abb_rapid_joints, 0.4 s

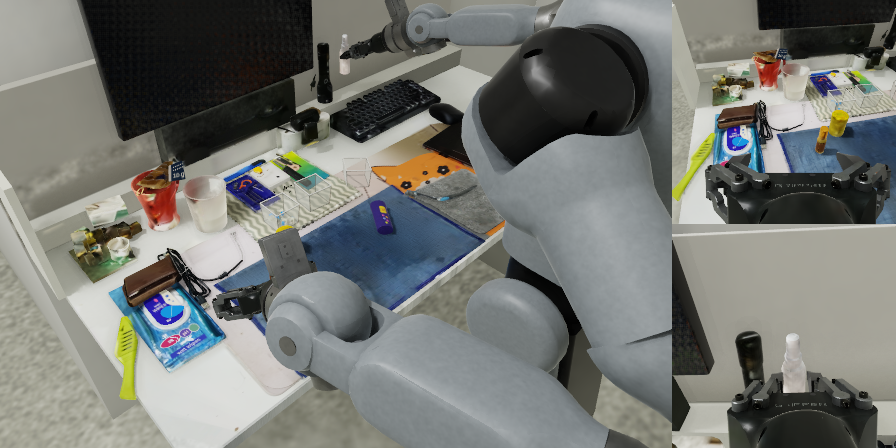R joints -8 50 -37 58 75 -18 13, 818 -359 181, 87 2 -49, 2 -100 -1, 27. L joints 128 -72 -74 -136 -29 31 32, 300 333 188, 78 -24 -57, -27 -96 3, 102. Camera -167 614 750, 55 -53 -65, -69 -73 0
T_ROB_R: MoveAbsJ [-8.1,49.8,-37.3,57.9,74.9,-17.6,12.6], vmax, fine, tool0;
T_ROB_R: g_MoveTo 27.4;
T_ROB_L: MoveAbsJ [128.3,-71.9,-73.7,-136.0,-28.7,30.7,31.7], vmax, fine, tool0;
T_ROB_L: g_MoveTo 101.8;

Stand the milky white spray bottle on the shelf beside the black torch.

T_ROB_R: MoveAbsJ [-8.3,56.2,-39.1,45.9,72.6,-13.0,7.6], vmax, fine, tool0;
T_ROB_R: g_MoveTo 0.0;
